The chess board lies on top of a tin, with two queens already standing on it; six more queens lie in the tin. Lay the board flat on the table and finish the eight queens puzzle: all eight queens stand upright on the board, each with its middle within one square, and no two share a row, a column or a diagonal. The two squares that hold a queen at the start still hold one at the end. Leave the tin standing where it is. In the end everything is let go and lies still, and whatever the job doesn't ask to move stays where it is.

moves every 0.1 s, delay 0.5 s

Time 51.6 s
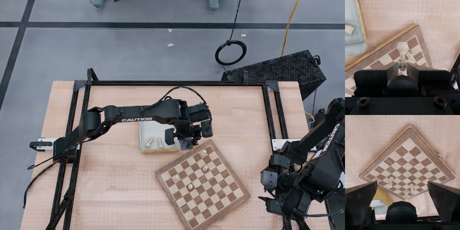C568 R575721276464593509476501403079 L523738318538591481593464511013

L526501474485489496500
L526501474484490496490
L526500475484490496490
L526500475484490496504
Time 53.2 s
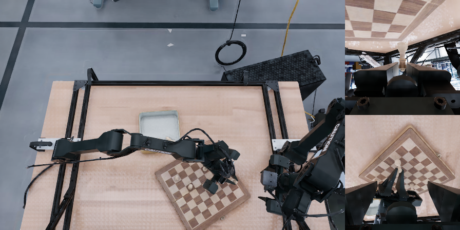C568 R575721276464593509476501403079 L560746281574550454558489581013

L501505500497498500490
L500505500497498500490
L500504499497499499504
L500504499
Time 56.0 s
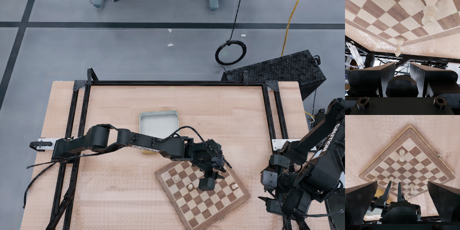C568 R575721276464593509476501403079 L547744288572562469523520595024

L468506519495489515500
L468506519496489515500
L468506519496490515500
L468506519495490515500
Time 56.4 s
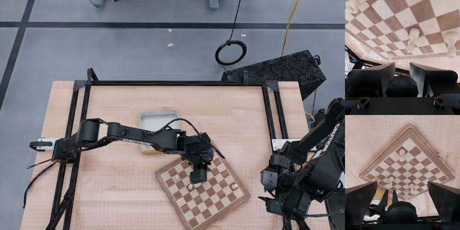C568 R575721276464593509476501403079 L534746296562575475504529596024

L468506519495489516500
L468505519495489516500
L468504519496489515500
L468505518496490515500
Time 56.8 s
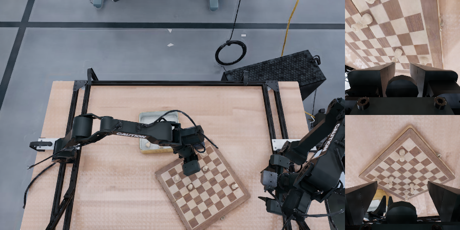C568 R575721276464593509476501403079 L521747303548585479483533593024

L468505519495489515500
L468505518495489515500
L468505518495489515500
L468505518496490516500
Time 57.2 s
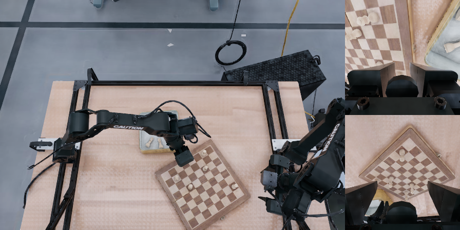C568 R575721276464593509476501403079 L509749311531593479462532587024

L469504517496490515500
L470504517496490514500
L474506514496490513500
L478507511496491513500
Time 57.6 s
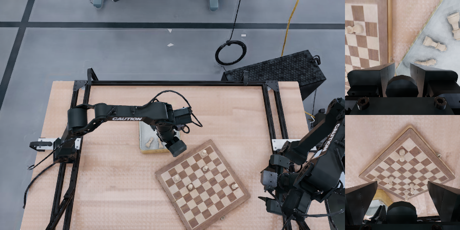C568 R575721276464593509476501403079 L496751319515596477443527578024

L484507509497492511500
L487508507497493511500
L491508505497494509500
L494508504498495508500
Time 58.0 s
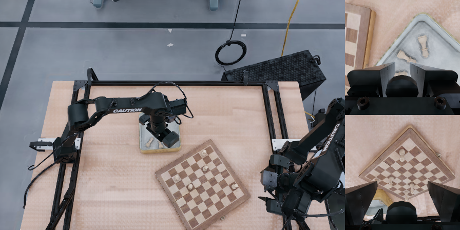C568 R575721276464593509476501403079 L484752326499596473428518567024

L496508502498496506500
L497507501499496505500
L498506501499497504500
L499505501499497504500
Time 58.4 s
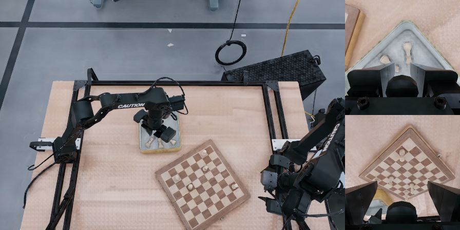C568 R575721276464593509476501403079 L478755329487594468420509559024

L500503500499498502500
L500503500499499501500
L500504500500499502500
L500504500500498502500
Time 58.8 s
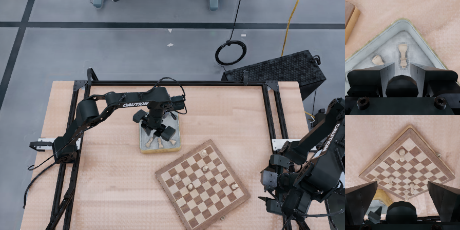C568 R575721276464593509476501403079 L476758330481592465416503554024

L500504500499498502500
L500503500
hold
hold
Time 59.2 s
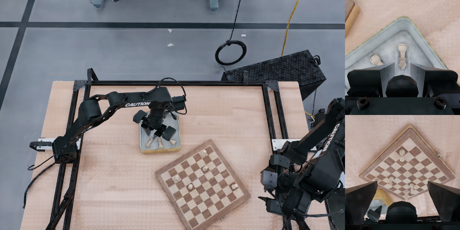C568 R575721276464593509476501403079 L476760330479591464415501552024

hold
L500504499
L499507498
L499509498
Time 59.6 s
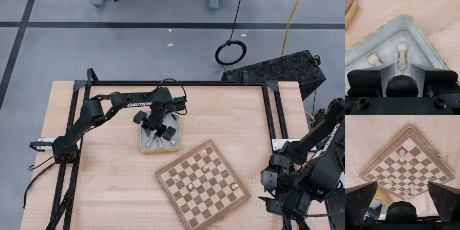C568 R575721276464593509476501403079 L476761330478590463414500550024

L500510499
L500508499
L500505499
L500502500500500500484
L500500500500500500484
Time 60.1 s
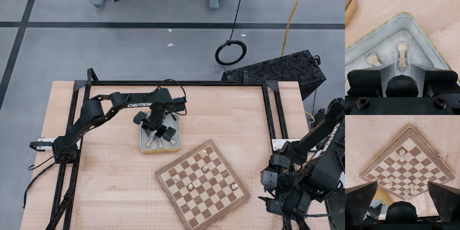C568 R575721276464593509476501403079 L476763330478590463414500550024

L500500500500500500490
L500500500500500500495
L500500500500500500495
L500500500500500500495
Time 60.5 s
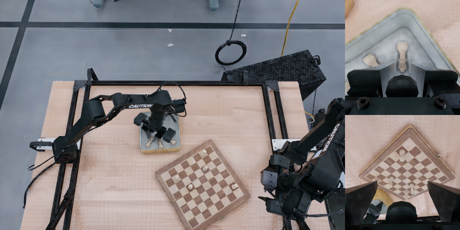C568 R575721276464593509476501403079 L476765330478590463414500550021

L499492499
L500484499
L504471496503500498490
L507462492504501496490
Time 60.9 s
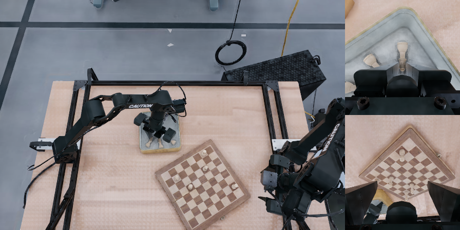C568 R575721276464593509476501403079 L476766330478590463414500550013

L513464486507502494504
L516471483509502492500
L520481478511502491500
L523487477512502489490
L525492475513503489490
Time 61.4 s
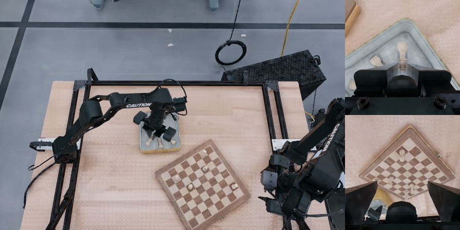C568 R575721276464593509476501403079 L477758329479591464414500551013

L525494475513503488504
L525494475513503488500
L525494475513502488490
L525493475513502489490
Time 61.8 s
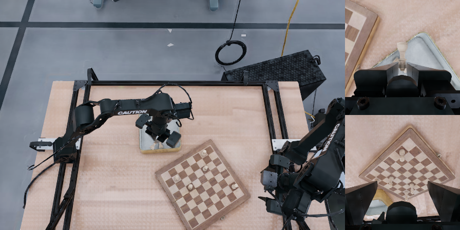C568 R575721276464593509476501403079 L483747321488597477416503554013

L525493475512502489504
L525492475512503488500
L524494474513503489490
L525493475513502489490
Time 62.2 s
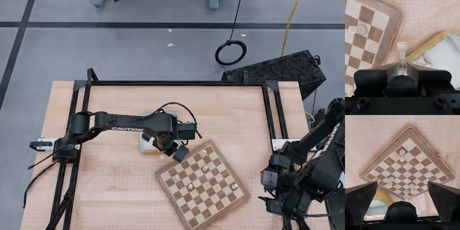C568 R575721276464593509476501403079 L493745311503600495419506558013

L525493475513502489504
L525493475512503488500
L525492474513503488490
L525492474513502488490
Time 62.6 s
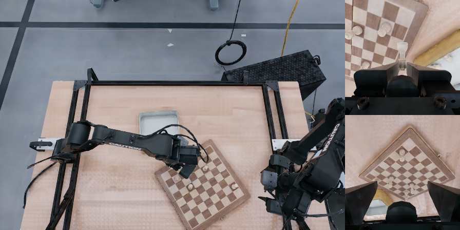C568 R575721276464593509476501403079 L503743300519597512422507563013

L524491474512502489504
L524494474513503488500
L525497475514503487490
L523503478515503486490
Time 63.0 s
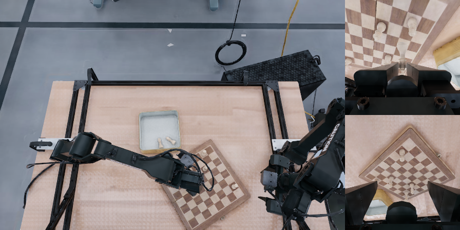C568 R575721276464593509476501403079 L513741290535590528427507568013

L519507480516503487504
L515512486515502488500
L511515489513502489490
L507515493510502491490
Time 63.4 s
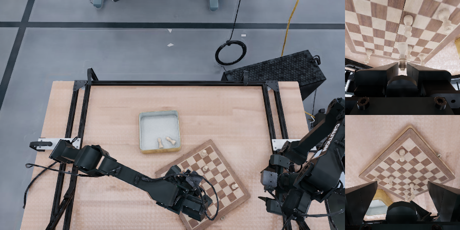C568 R575721276464593509476501403079 L523739279550576541431507572013

L504514497508501493504
L502511498506501495500
L501510499505501496490
L501508500503501497490
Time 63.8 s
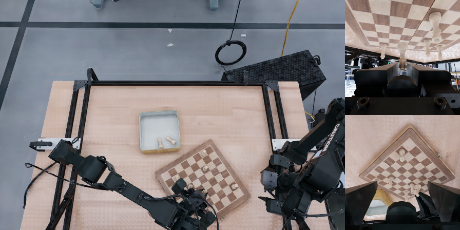C568 R575721276464593509476501403079 L530743272565556552436503576013

L500507499503500498504
L501505499502500498500
L500505500503501498490
L500505500
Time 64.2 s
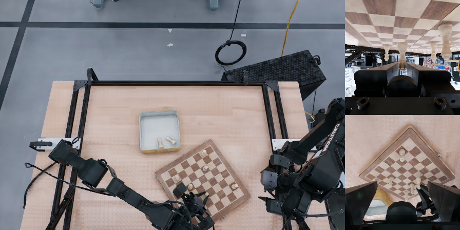C568 R575721276464593509476501403079 L532749271571544556438501578013

L500505500501500500504
L500504500
L500504500
L500503500500500500490
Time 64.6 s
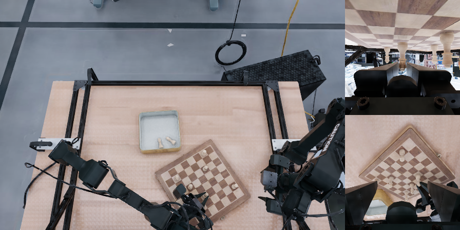C568 R575721276464593509476501403079 L532751270572539557438500579013

hold
L500502500501500500504
hold
hold
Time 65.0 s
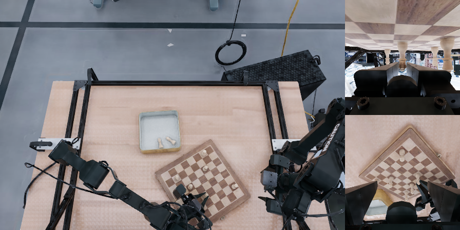C568 R575721276464593509476501403079 L532753270573538557439499579013

L500501501500500500490
hold
L499501500500500500504
L499501500500500501514
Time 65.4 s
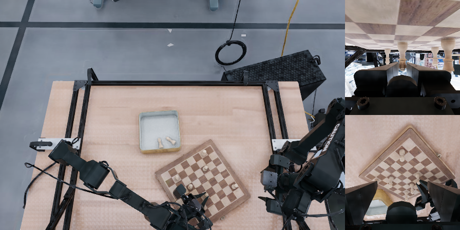C568 R575721276464593509476501403079 L532753270573537557438500579013

L500500500500500500513
L500493501498499500509
L500484500497498499500
L499474503491494499500
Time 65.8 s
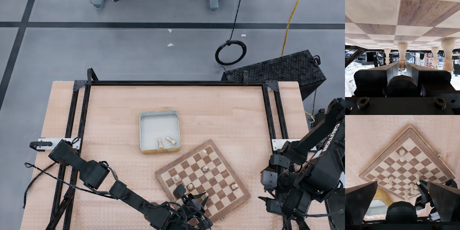C568 R575721276464593509476501403079 L532753270573537557438500579013

L496470506486491499500
L492475513483489499500
L489485517482488499500
L486495523482488499500
